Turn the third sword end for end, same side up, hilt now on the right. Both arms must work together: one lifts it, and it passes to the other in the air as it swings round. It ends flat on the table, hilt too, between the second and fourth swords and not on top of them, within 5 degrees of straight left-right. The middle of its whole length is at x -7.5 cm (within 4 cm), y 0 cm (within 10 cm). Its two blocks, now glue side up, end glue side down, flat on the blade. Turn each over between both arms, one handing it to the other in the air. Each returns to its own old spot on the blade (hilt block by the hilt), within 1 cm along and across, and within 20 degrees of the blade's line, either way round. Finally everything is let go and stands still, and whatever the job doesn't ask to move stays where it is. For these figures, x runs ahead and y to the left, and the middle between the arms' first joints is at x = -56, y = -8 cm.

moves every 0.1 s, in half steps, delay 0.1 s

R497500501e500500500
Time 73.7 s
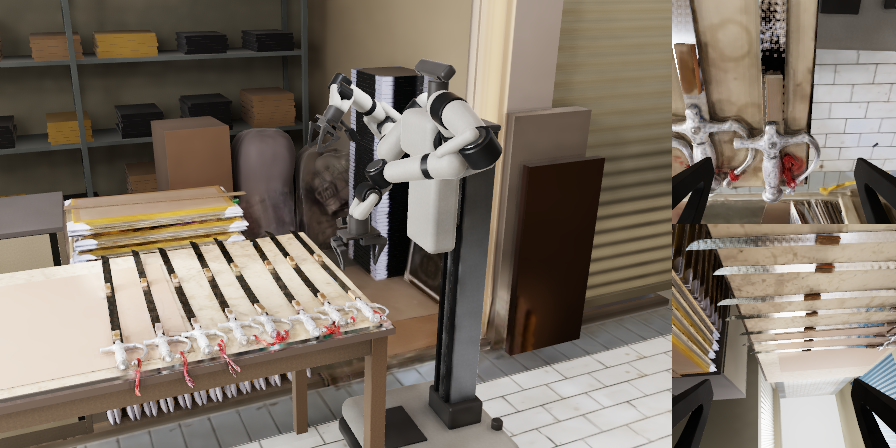C519 R487619760449583476535494406089e552617829 L519675657502600499593498536089e586586625

R493498502498502499500e498500499 L500504506
R487498506496504499500e496502501 L500504506
R479496512494506498500e494504500 L501502504
R469490516490508499500e492506499 L501502503
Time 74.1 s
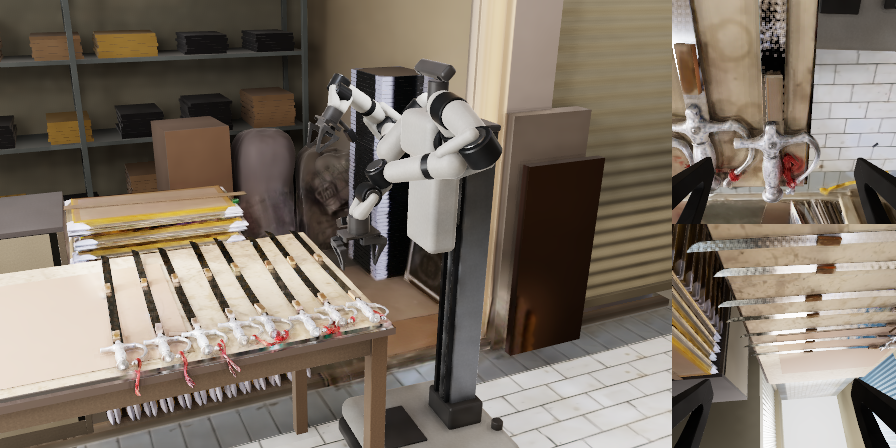C519 R486620761450583476534493406089e552617829 L519675657502600499593498536089e586586625

R461488520487510500500e490508499 L501502503
R458490523487512500500e488508498
R455490524486514497500e486508497
R450490527482514496500e484510496
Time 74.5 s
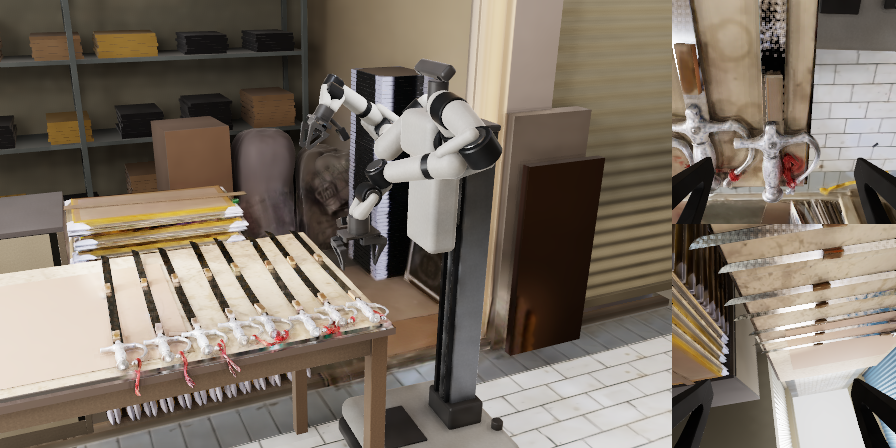C519 R478619765450582474526485405089e550619829 L519675657502600499593498536089e586586625

R445492529482514496500e481512495
R442496530481514495500e479512494
R441498528481516495500e477514494
R439502527479516494500e476514491
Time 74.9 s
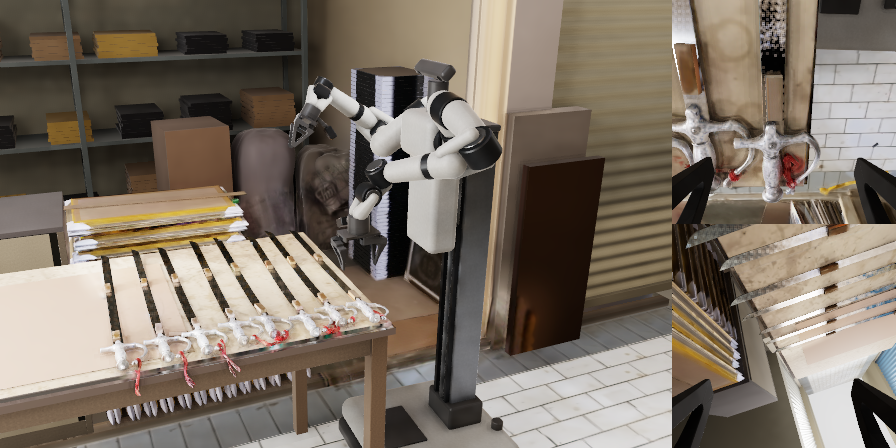C519 R467620771451581469515472405089e546621828 L519675657502600499593498536089e586586625

R439506523479514493500e472514490
R438512518477512492500e468514489
R439518510480510491500e465512485
R439522504481510489500e463512485
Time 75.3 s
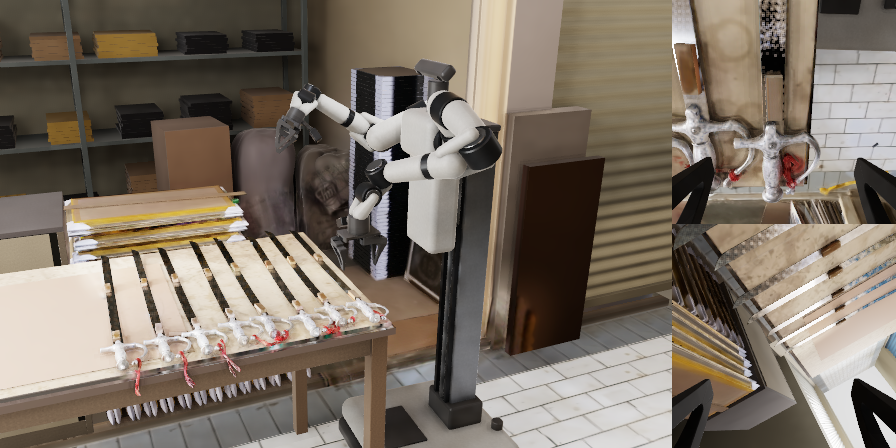C519 R455625776454580462504459409089e541625826 L519675657502600499593498536089e586586625

R441526494481508489500e460510481
R445528482481506487500e459510479
R449534469484502486500e456506476
R452536457488500487500e454502475
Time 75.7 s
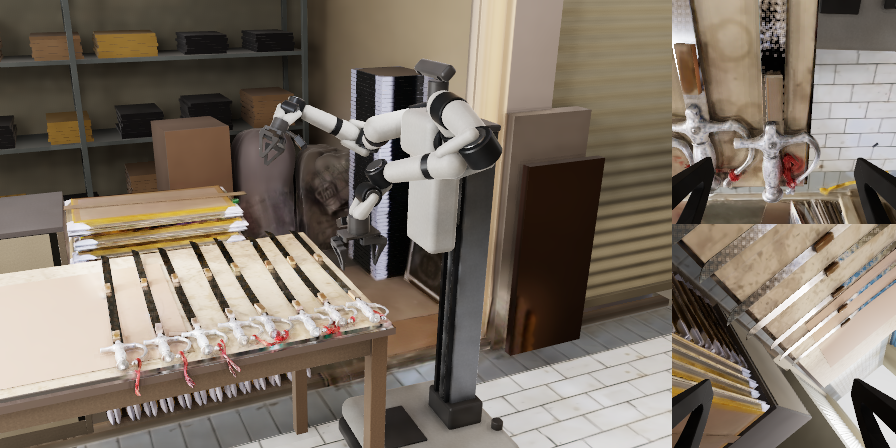C519 R444634774462580454494448415089e533627822 L519675657502600499593498536089e586586625

R458538447488498487500e453500472
R464538434490494486500e452498468
R471540426495492485500e451492465
R478538418498490487500e451488465
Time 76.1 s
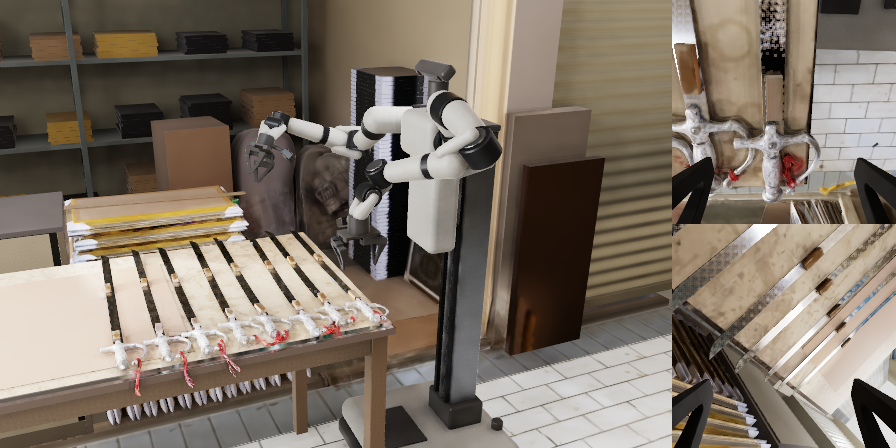C519 R437646762474581448489444418089e524628817 L519675657502600499593498536089e586586625

R487536412502488488500e451484463
R496536409504484489500e452482462
R505534410507482492500e455478460
R510534414511482493500e458474462
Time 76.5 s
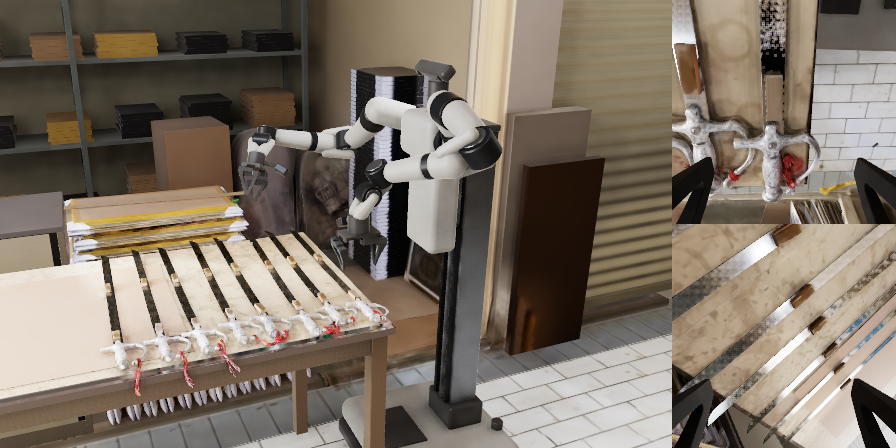C519 R437657745488585449491448415089e514625809 L519675657502600499593498536089e586586625

R517534417513480494500e461470461
R520532426516480497500e464468459
R523530436520480499500e467466461
R526530446521480501500e471464462
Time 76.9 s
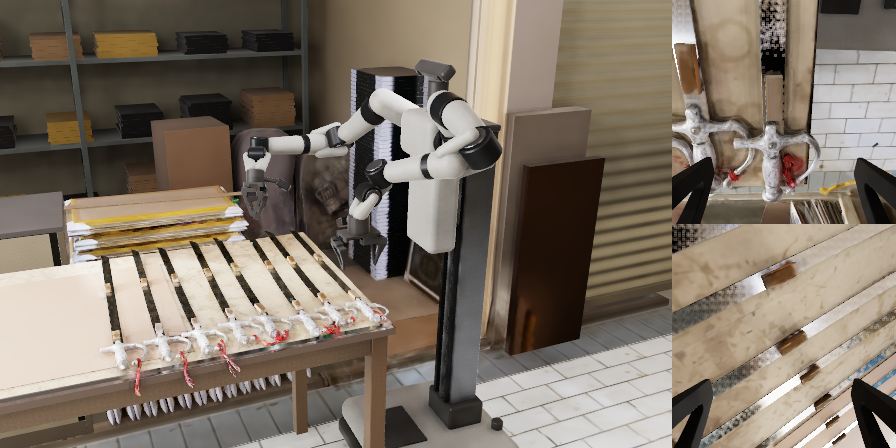C519 R443667729500591458502458409089e507620801 L519675657502600499593498536089e586586625

R524530456520480503500e474464465
R523528466522482504500e477464464
R521526478522482504500e480466467
R518522485521482506500e484466469
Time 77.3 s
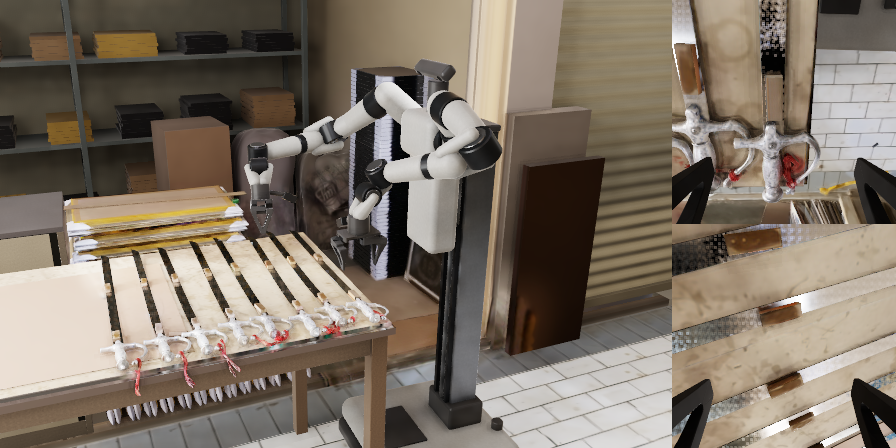C519 R449676721505596474515473405089e502614794 L519675657502600499593498536089e586586625

R513520492521484507500e487466472
R511518498521486507500e488468474
R505514504519488507500e491472478
R502510507516488508500e492476480
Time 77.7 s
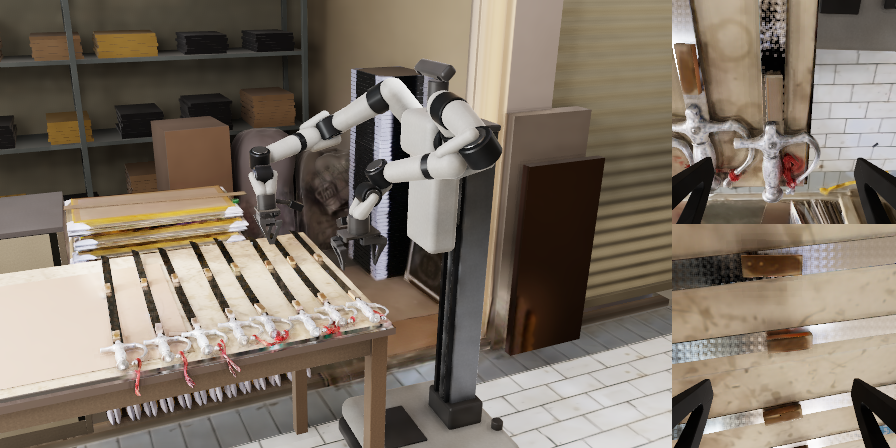C519 R454682720504599489527488404089e500608789 L519675657502600499593498536089e586586625

R500508506513490507500e495478485
R500506506511492506500e496482488
R497502508509496505500e497486490
R497498503505498504500e498490495
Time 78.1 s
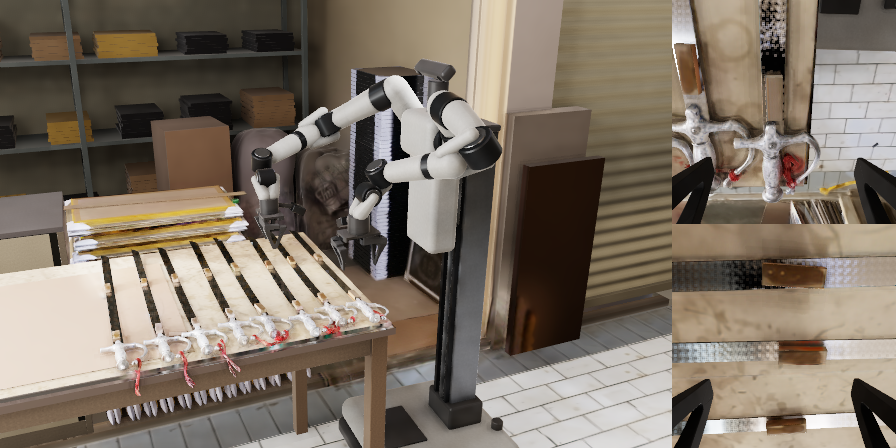C519 R455684722501600499534498406089e499605786 L519675657502600499593498536089e586586625

R495498502e499494497
R495498502
hold
hold
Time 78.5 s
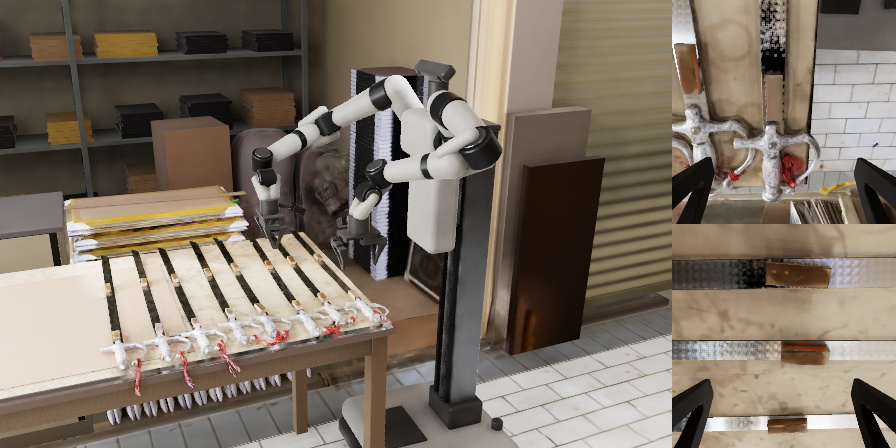C519 R455684722500600500534500406089e498604785 L519675657502600499593498536089e586586625

hold
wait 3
R499504497 L494502500500508500500
R498506493 L486504497500516500500
R498512489501500498490 L478506490500526500500
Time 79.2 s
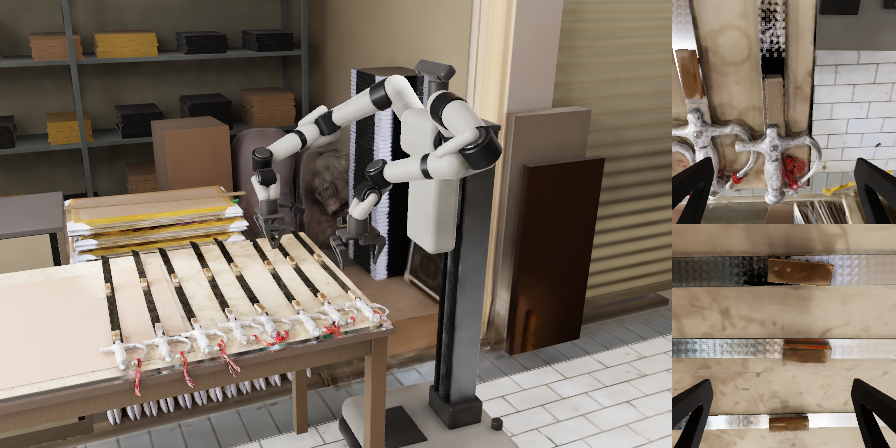C519 R454684722500600500534501406089e498604784 L518675657502600499595498531089e586586626

R498516482499500497490 L472506490500534500500
R498516482498500499488 L469506491500538500495e485486505
R502518482498498499494 L469506491500538500495e483488507
R504522484501500498490 L464502489499538502495
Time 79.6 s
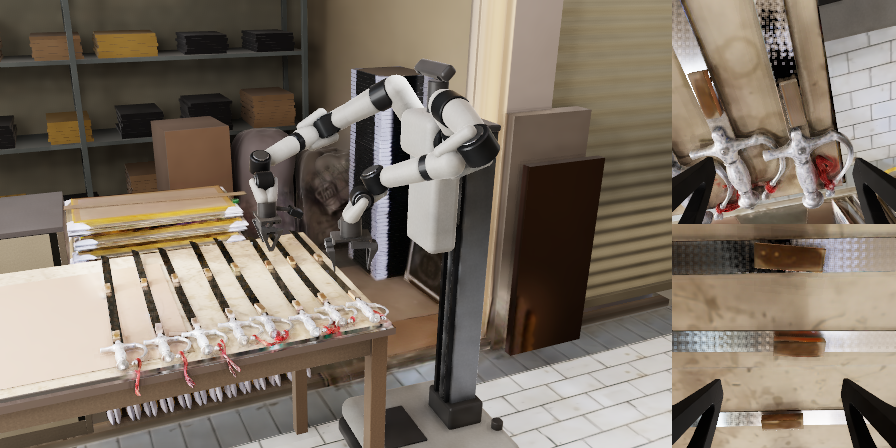C519 R452687719499600500534501406073e497606781 L513678656503600500600497506084e584585626

R502522484501500498493 L464502489499538502500
R501522485499500497493 L464502489499536502500
R503522491 L465504490498536499500
R506524496 L467506492500538500495
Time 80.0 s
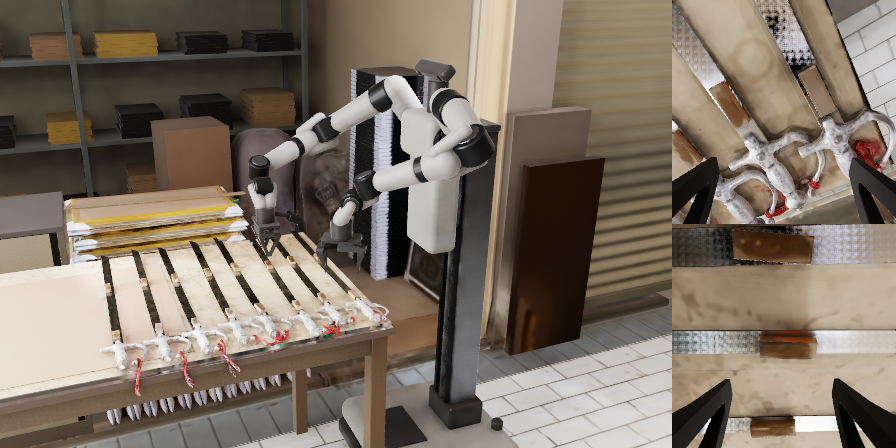C519 R451690716499600500533501406064e497608778 L507678654502600500598498482083e582585626

R507524498 L467506492500538500495
R507524498 L467506490500536500495
R507524498 L469508493500538500500
R506516500 L469508493500538500500
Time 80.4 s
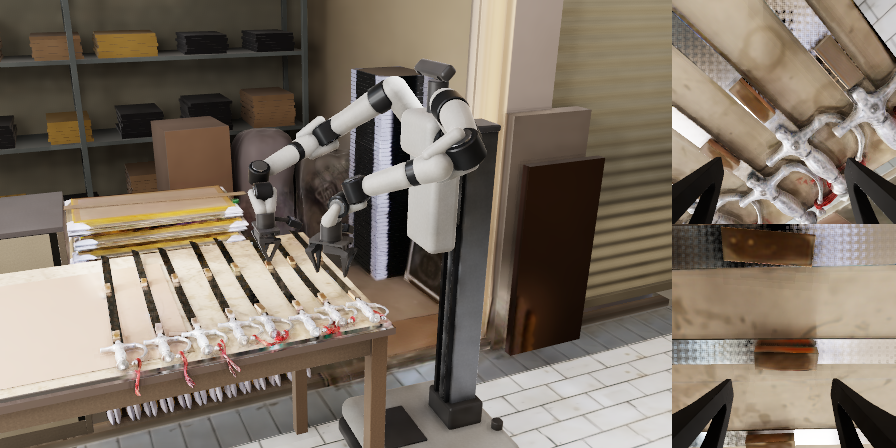C519 R451693716499600500533500406063e497611777 L500678652501600499590499456076e577587626

R506508500 L469510493500536500500
R504502499 L467510492500536500495
R504502499 L466510494500538500495
R504504499 L465508496502538501495
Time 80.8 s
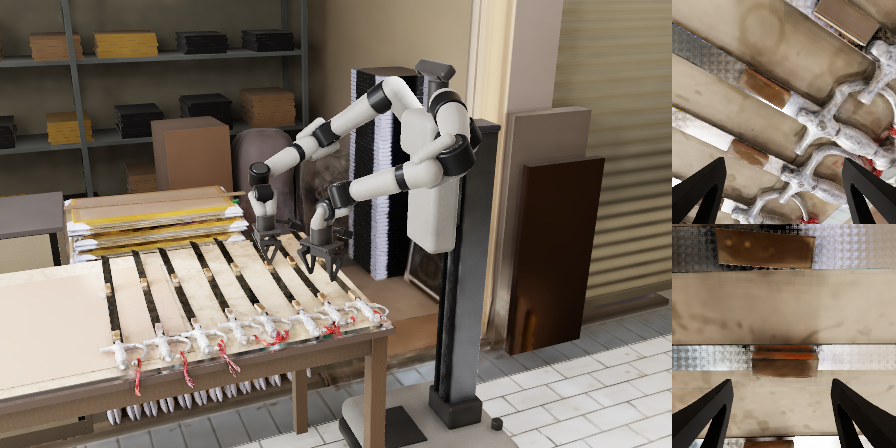C519 R452694716499600500533500406063e497612777 L494680649500600499574499433072e571591627

R504504499 L467510499502538501500
R502502501 L467510499502538501500
L467510499502538501500
L468512499502536501495
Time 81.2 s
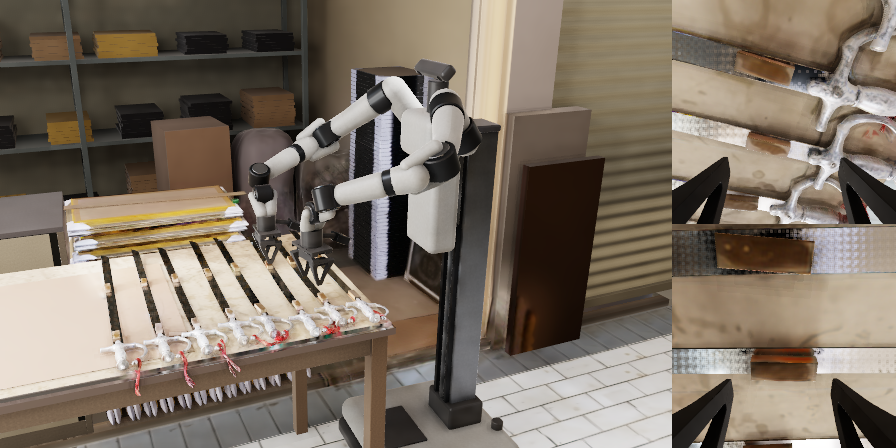C519 R452695716500600500534500406063e497612777 L487681647500600499553499415069e563596629

L470516500503536499495
L476528502503522499500
L479534505502508501500
L487534506
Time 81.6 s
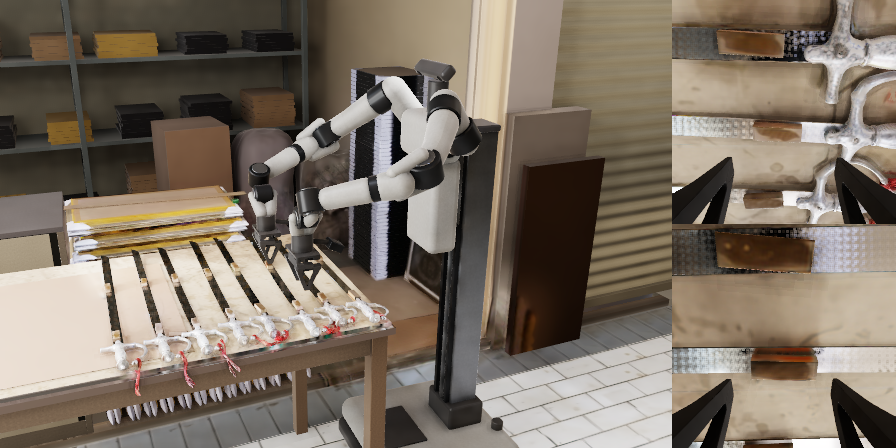C519 R452695716500600500534500406063e497612777 L482684646499600499536499407064e556601633

L490526503
L491520501
L491516501
L493514502
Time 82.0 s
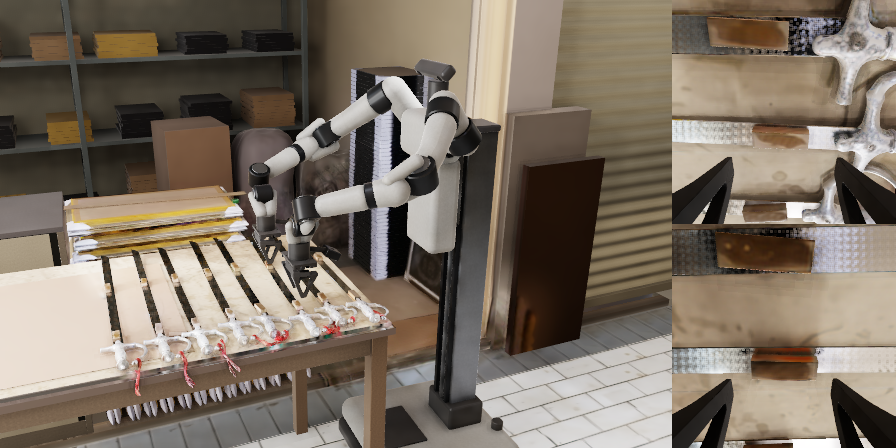C519 R452695716500600500534500406063e497612777 L480689646499600499535499406064e553605634

L495512502
L495510502
L496512501
L494512500
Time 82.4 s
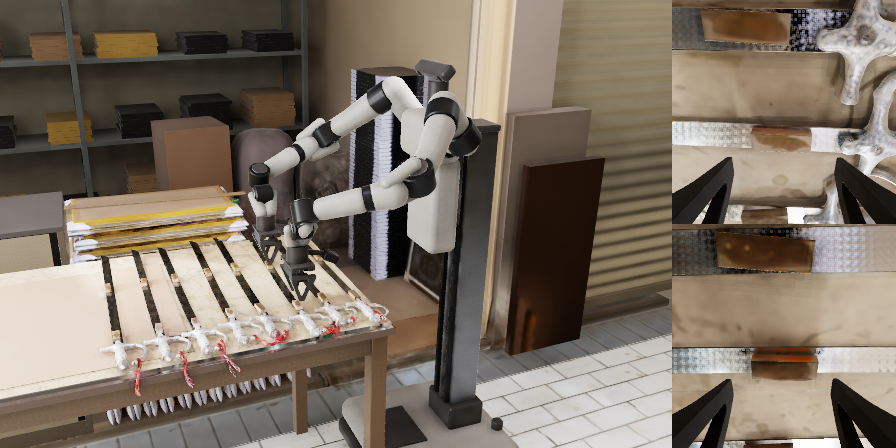C519 R452695716500600500534500406063e497612777 L479691645499600499535499406064e552606635

L497508503
L499504504
hold
L499502504
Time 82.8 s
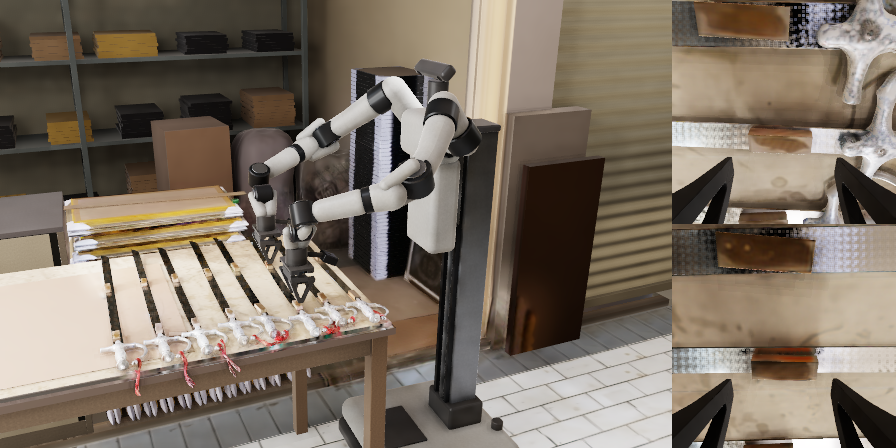C519 R452695716500600500534500406063e497612777 L478692645499600499535499406064e551607636

L499502504
L499502504
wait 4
R500504500 L500506500500504500500
R503508499500504500500 L502510501
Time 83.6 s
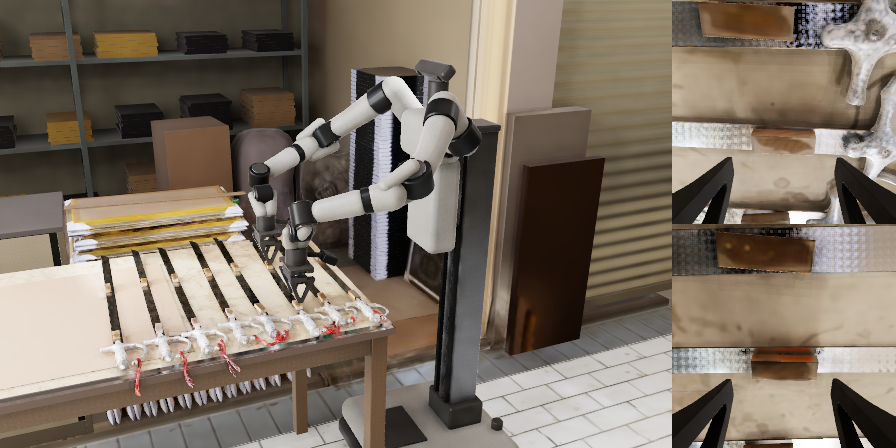C519 R452695716500600500534500406063e497612777 L478692645499600499534499406064e551608636

R503514499500508500500 L503518503501508498500
R502518501502510501500 L503524503501510498500
R504520501 L501524504
R504520501 L501524504
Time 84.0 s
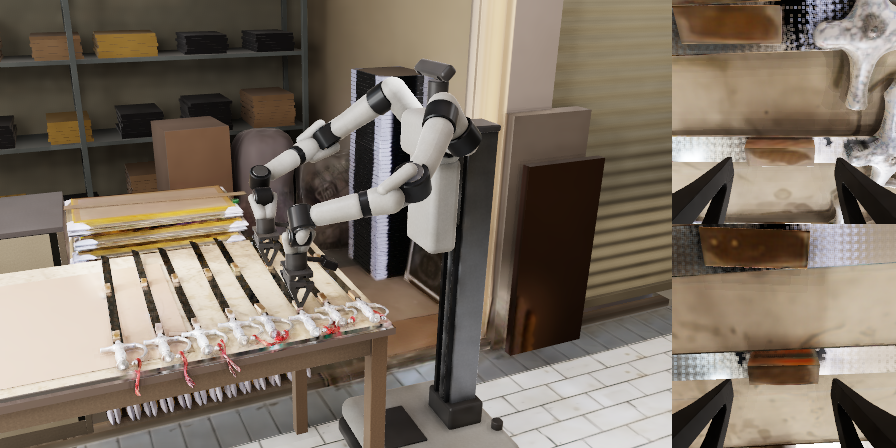C519 R452697716500600499529500404063e498613777 L478696645500600499529499404064e550610637

R504512501 L501514503
R502506501 L501504503
R499500502500500500472 L499498502499500502471
R499500502500500500472 L500498500499500502471
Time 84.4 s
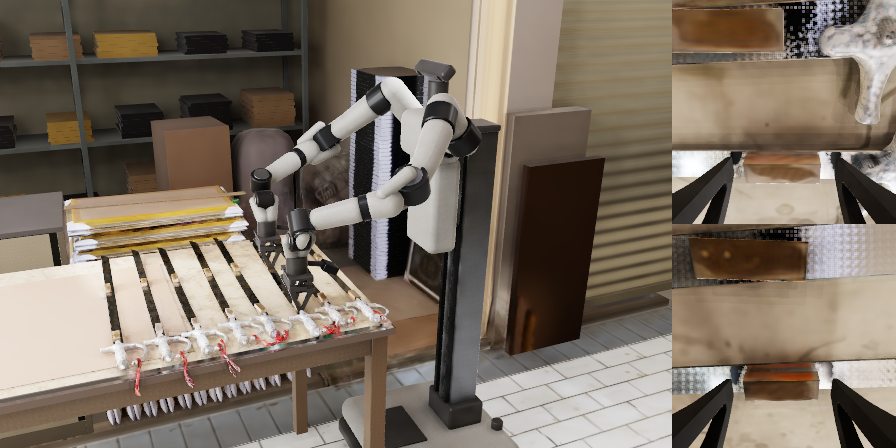C519 R453699715500600500529500404056e498614776 L479698646500600499529499404058e550612638

R499502502500500500485 L500498500500500500484
R499502502500502500491 L499500502500500500492
R499502502500502500491 L498500499500500500492
R500500500500500500491 L499500497500500500492
hold
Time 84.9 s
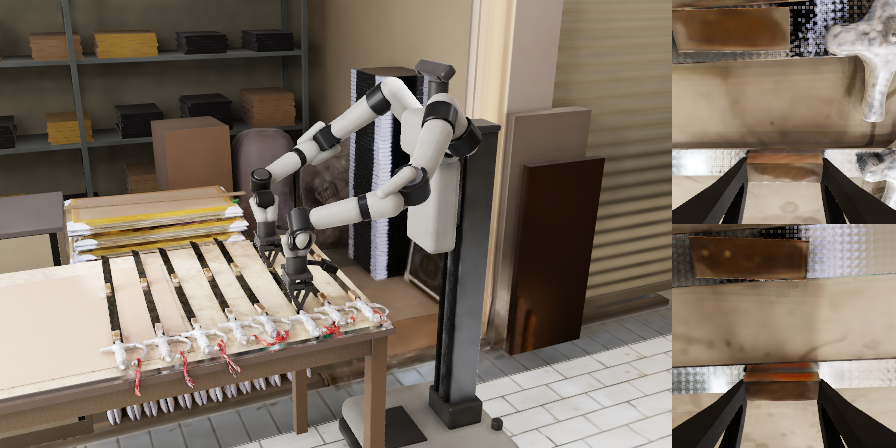C519 R452699715500600500529500404044e498614776 L478698646500600500529500404045e550612638

hold
R500482500 L501480498
R500462500 L501462498
R519444519 L516446514497498501490
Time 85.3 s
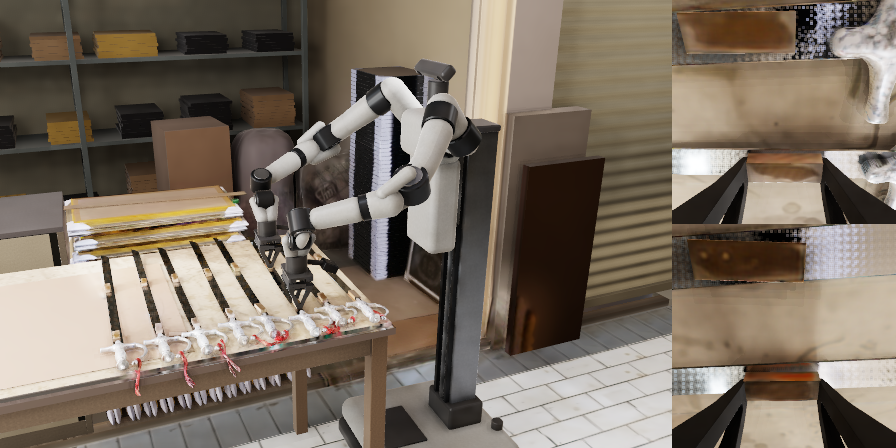C519 R453698715501600499529499404044e498613778 L478697647500600501529501404045e550611637

R531434537501498503490 L535438525
R540458555 L549462535497496501490
R542484562503500503490 L553486530497494501490
R549496558502498501490 L556500533
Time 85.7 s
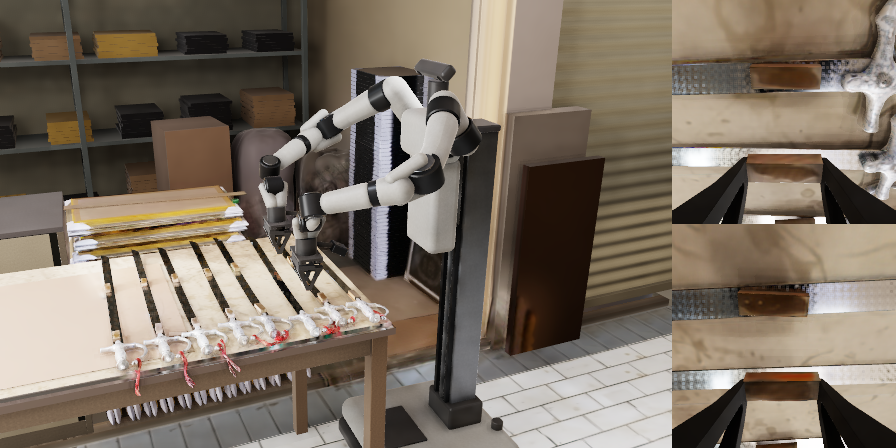C519 R461689721500600499531499405044e500606788 L485688655499600501530501405045e557603632

R533496533 L537502522
R529498532500498500490 L535502521498496499490
R543500539 L544506531498494499490
R553502547500496500490 L555508543
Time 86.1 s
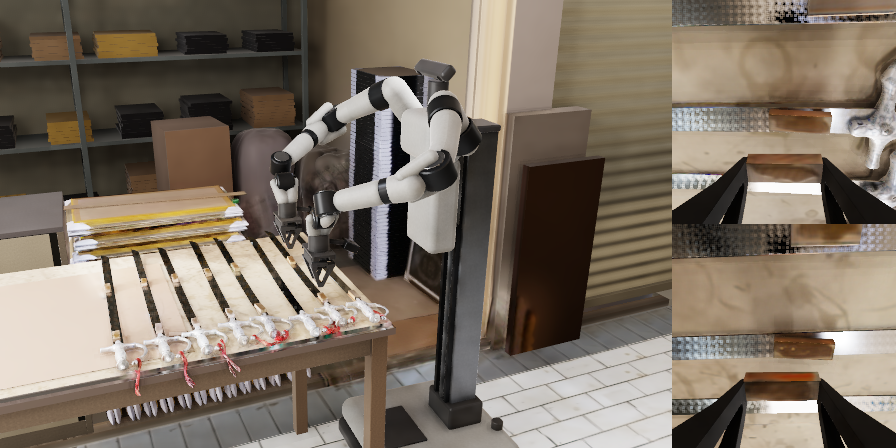C519 R469689729500600499533499406044e504602797 L494688661499600500532501405045e563600629

R529504538 L534504525
R512518519 L519520507
R504528506 L510532501
R509532503 L511538504
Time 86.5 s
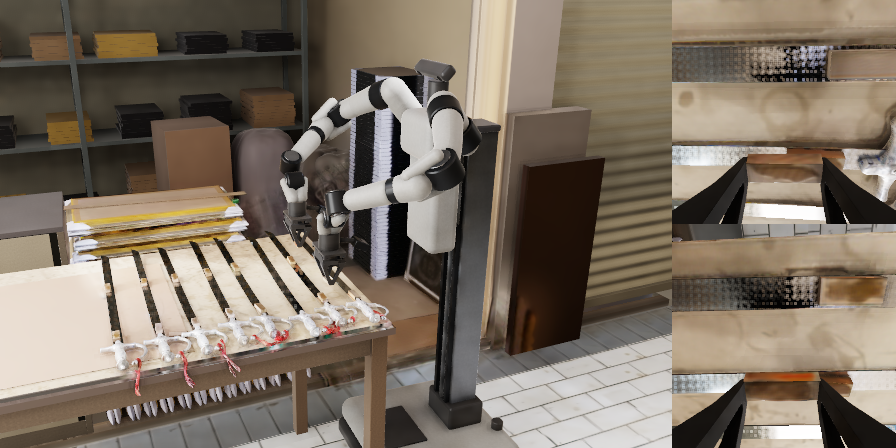C519 R474691735499600500533500406044e507600803 L499690665499600500533500406045e567600628

R508528501 L506530506500498500490
R504522501 L503524503
R502514501 L502516507
R501512498 L501514504
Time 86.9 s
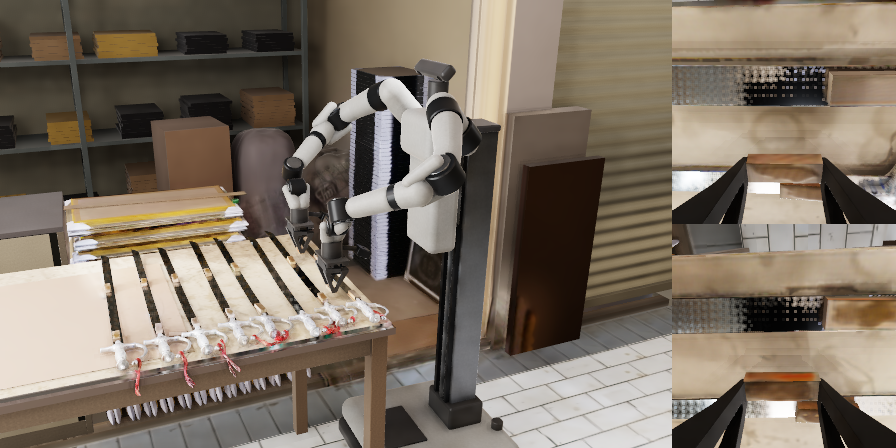C519 R476696736500600500534500406044e508603803 L501695665499600499534500406044e567603628

R500512500 L499514502
R501512498 L499514504
R501512498 L499514504
R499512497 L499514504
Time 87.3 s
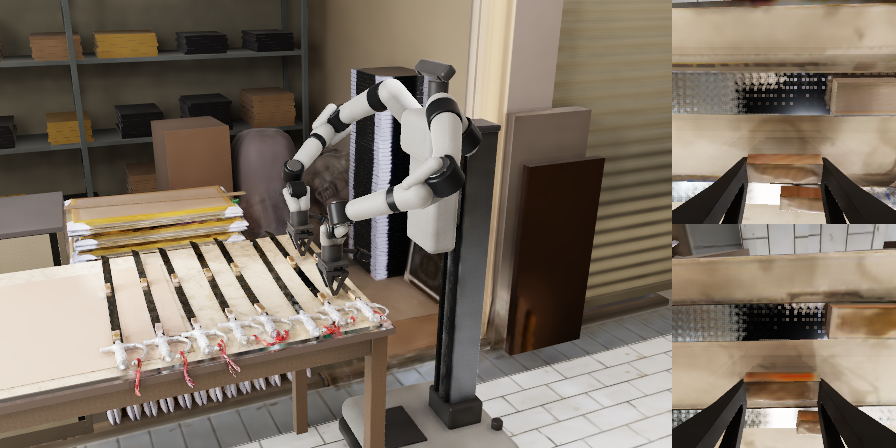C519 R476698736500600500534500406044e507604803 L501698665499600499534500406044e567604629

R499510497 L501514503
R499504497 L499508502
L499504504
L499504504
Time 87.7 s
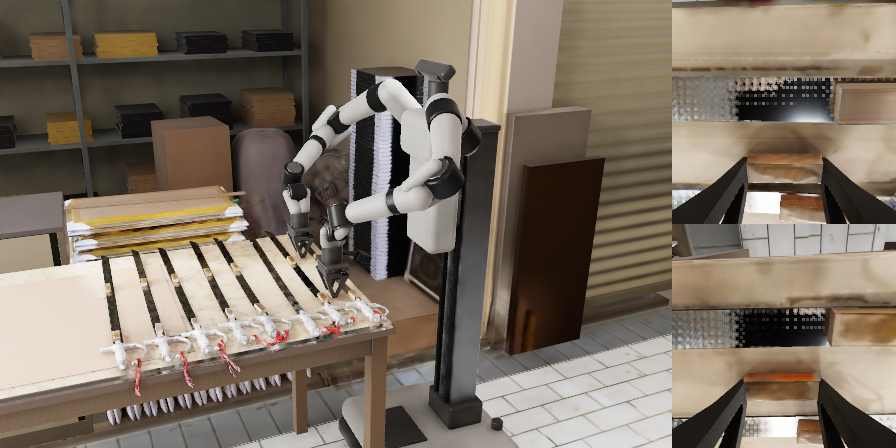C519 R476700736500600500534500406044e507605802 L501699665499600499534500406044e566605629

L499502504
hold
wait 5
R500500500500500500520 L500500500500500500520
R500500500500500500520 L500500500500500500520
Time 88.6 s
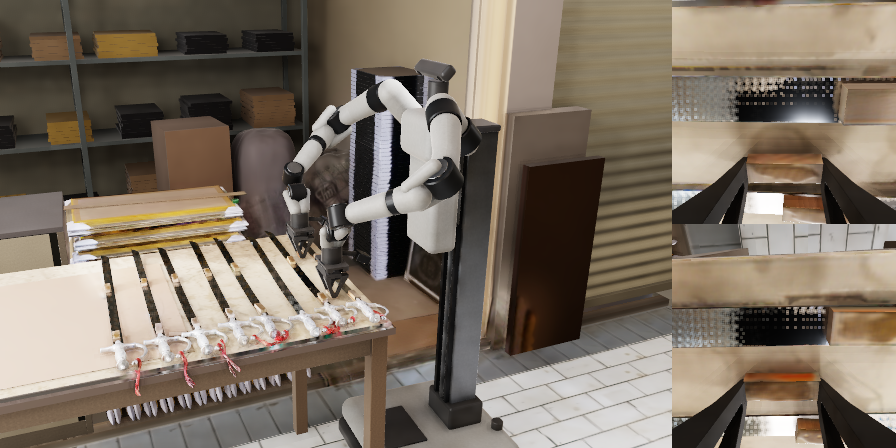C519 R476700735500600500534500406046e507605802 L501699665499600499534500406046e566605629

R499500502500500500514 L500500500500500500515
hold
hold
hold
